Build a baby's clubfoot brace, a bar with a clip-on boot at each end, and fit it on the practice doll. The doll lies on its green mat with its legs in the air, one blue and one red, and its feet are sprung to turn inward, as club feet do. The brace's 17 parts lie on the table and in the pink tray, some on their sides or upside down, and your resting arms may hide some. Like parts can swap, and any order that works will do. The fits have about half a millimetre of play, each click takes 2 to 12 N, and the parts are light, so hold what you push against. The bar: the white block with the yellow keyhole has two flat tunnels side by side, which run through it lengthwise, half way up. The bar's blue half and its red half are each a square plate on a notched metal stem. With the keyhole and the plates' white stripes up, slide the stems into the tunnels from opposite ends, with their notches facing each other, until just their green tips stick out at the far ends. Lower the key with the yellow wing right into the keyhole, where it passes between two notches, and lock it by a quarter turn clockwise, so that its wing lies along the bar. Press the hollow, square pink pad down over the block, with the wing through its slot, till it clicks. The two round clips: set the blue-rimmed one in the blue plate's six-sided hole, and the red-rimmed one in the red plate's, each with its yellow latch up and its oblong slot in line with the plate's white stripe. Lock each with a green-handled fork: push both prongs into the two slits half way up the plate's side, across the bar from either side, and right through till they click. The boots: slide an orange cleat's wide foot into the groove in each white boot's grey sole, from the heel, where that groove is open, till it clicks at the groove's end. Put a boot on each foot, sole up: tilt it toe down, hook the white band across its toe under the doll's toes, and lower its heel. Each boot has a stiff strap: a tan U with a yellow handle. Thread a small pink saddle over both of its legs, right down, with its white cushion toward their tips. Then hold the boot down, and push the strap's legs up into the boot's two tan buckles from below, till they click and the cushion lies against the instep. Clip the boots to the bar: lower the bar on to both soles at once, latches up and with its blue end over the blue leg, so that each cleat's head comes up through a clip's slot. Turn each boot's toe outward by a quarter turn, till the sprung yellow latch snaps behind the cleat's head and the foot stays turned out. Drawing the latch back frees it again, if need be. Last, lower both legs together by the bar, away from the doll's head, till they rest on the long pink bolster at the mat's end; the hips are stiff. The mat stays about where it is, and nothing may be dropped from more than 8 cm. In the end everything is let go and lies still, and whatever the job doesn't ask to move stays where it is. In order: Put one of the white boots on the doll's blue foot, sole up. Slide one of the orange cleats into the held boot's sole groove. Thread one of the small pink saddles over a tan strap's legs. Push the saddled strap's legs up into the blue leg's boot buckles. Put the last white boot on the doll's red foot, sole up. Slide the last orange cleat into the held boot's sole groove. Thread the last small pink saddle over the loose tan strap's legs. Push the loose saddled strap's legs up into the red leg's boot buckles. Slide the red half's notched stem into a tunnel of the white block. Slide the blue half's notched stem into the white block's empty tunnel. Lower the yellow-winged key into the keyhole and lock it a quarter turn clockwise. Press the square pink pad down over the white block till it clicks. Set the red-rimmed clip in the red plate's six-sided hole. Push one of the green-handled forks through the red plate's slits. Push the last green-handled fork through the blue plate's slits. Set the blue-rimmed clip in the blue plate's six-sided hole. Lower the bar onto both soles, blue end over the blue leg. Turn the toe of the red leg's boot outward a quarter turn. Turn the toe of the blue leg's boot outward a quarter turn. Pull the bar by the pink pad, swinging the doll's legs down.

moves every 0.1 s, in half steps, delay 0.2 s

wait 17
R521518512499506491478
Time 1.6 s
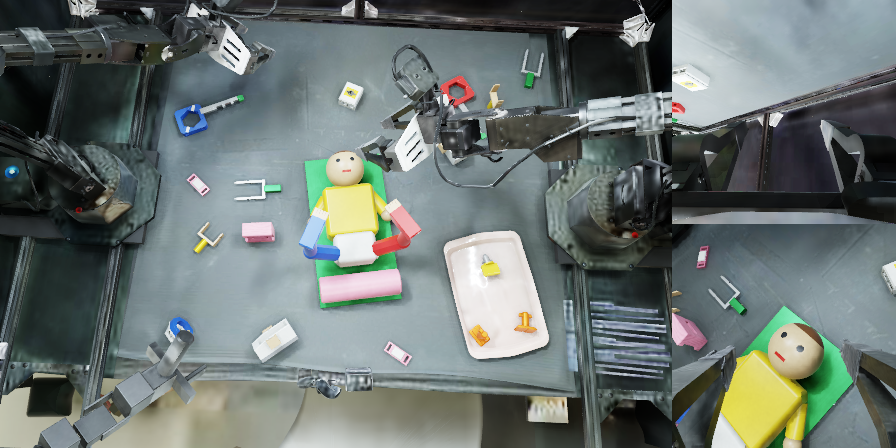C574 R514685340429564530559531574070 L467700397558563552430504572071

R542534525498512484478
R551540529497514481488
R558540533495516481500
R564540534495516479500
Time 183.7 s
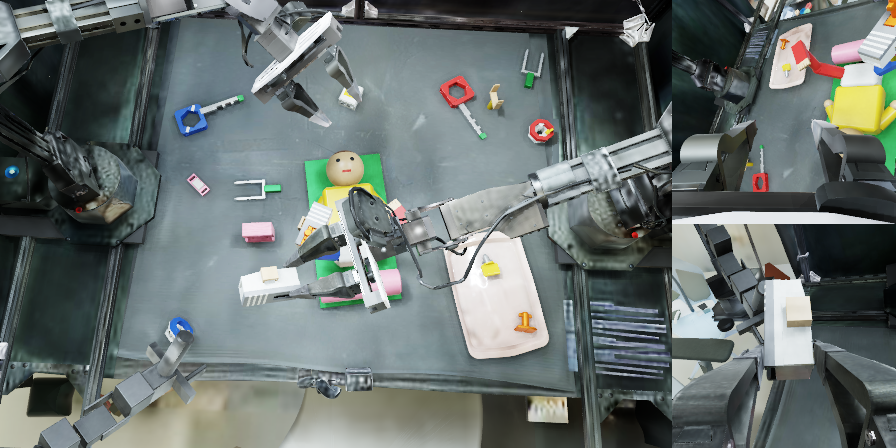C574 R485657275406518472477526594031 L506664340571560463429563468053

R488438570472520500490 L498534572484468498500
R491452574478520500490 L498534561486474499500
R496470582486520497490 L495540558487474501500
R503480585493518495490 L493542557487474501500
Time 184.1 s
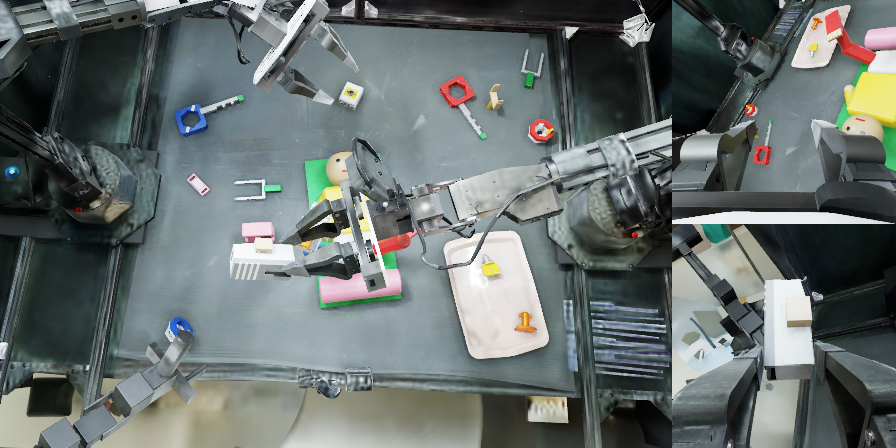C574 R484645283404513477486545588031 L506668352580554473440562449053

R507490591496520494490 L491546561487474501500
R504500568498514495490 L494534543489482502500
R508514568501514492490 L490536543489480502500
R515524572504514489490 L486544546488478504500
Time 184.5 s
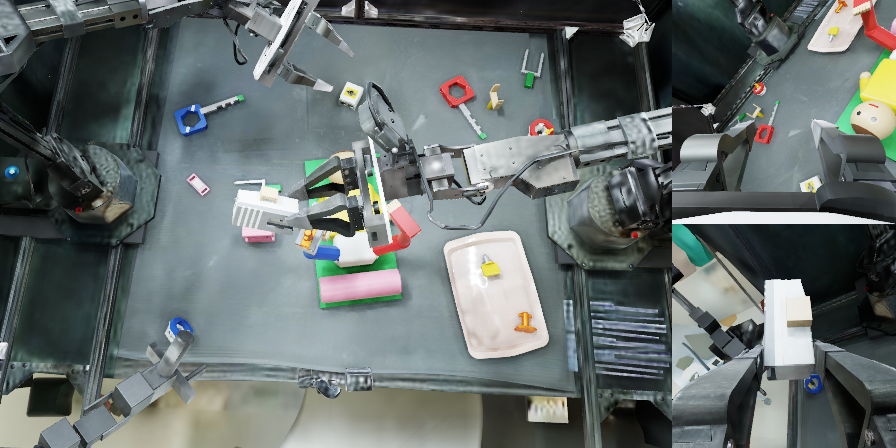C574 R486639296402514487495550586031 L504672361583552481449559437053

R522524586504516489490 L483548555488474504500
R512520567504514491490 L487538544490482503500
R518524565504512491490 L486538542490482503500
R524526570504514489490 L480544546488478504500
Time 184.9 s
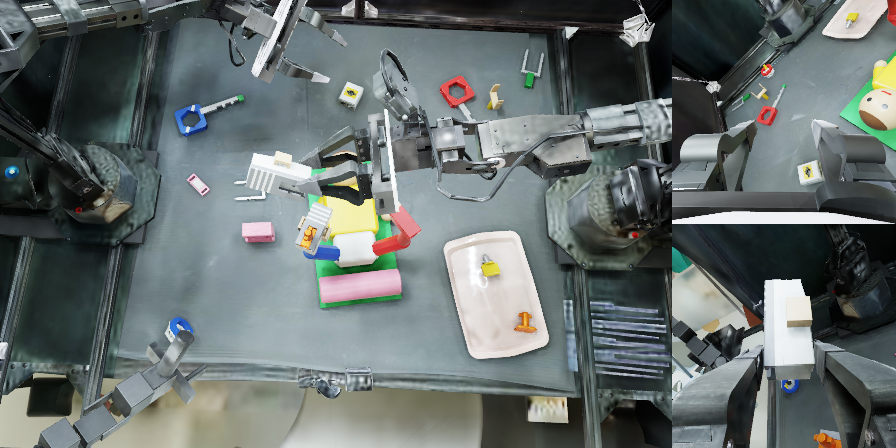C574 R489640307402518494504550587031 L502677369585552489457555429053

R529530584505516487490 L475550553487474506500
R519524566504512489490 L480540541490480505500
R524528561504510489490 L489528522495490502500
R531532564505510487490 L495518507
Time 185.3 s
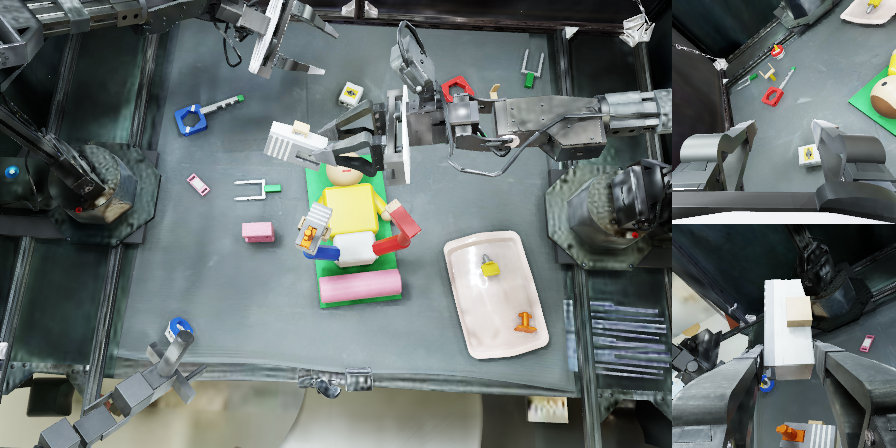C574 R494642318402522502513548587031 L499682376585553497465551421053

R539532577503514486490 L497516503
R525526561500510489490 L497516501
R529530557500510489490 L497516501
R539534558498510489490 L496516500
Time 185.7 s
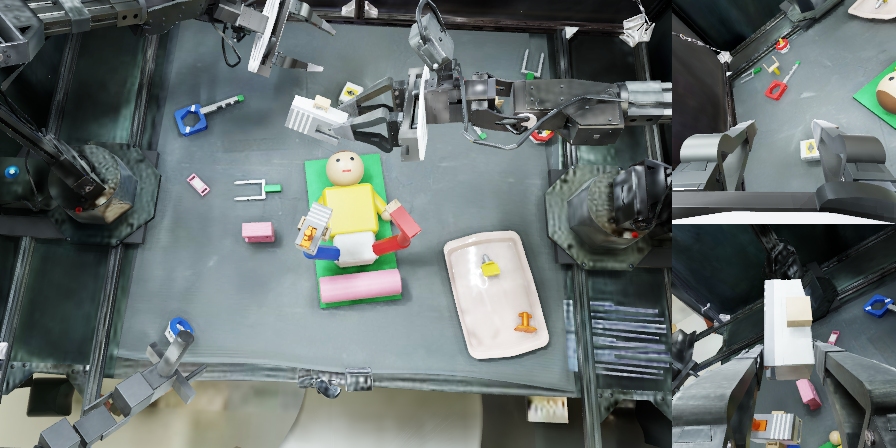C574 R501643327404527509520544587031 L499683378585553499467550420053

R548536568497512486490 L497516501
R533530554495510490490 L497516501
R537532549495510490490 L497516501
R546536548498510489490 L497514501
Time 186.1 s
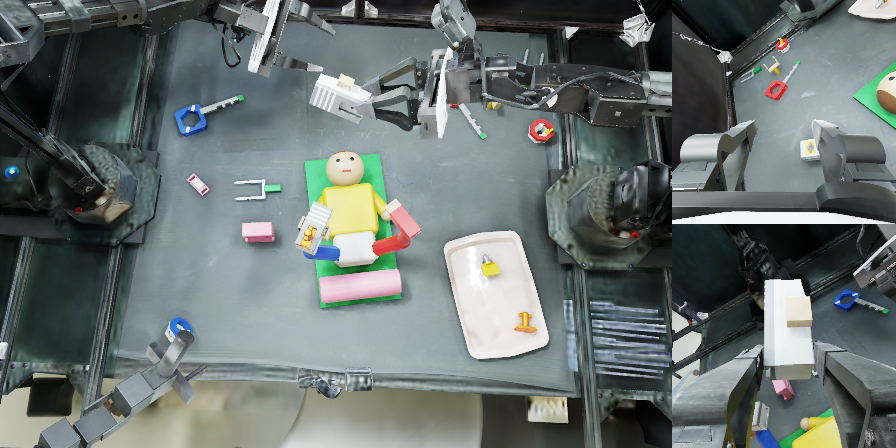C574 R508645336406531514527543586031 L499683378585553499467550420053

R557538559499510487490 L497514501
R539532548498508489490 L497510501
R535542548489510489490 L497512501
R538556551484510485490 L497510503
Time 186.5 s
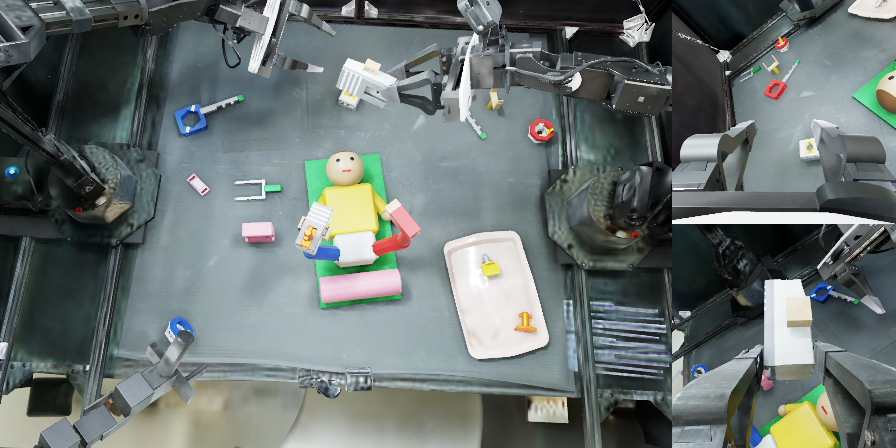C574 R517648343408534518532542585031 L499684378585553498467550420053

R540562556482512485490 L496510500
R524568561474512485490 L497508501
R505578558463512485490 L497508503
R486590559454514486490 L497508501
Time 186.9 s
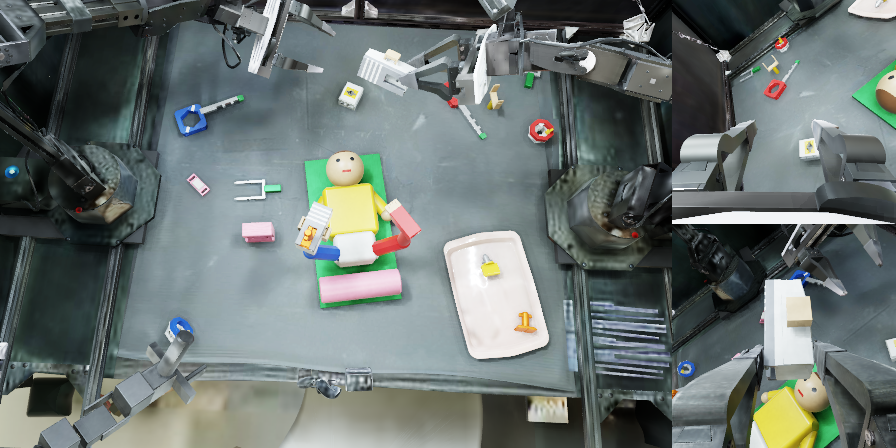C574 R525653351411540520539546580031 L499684378585553498467550420053

R474590561454514486490 L497510503
R467580562454514491490 L497508503
R465578562455514493490 L497508503
R470574559458514497490 L497508503
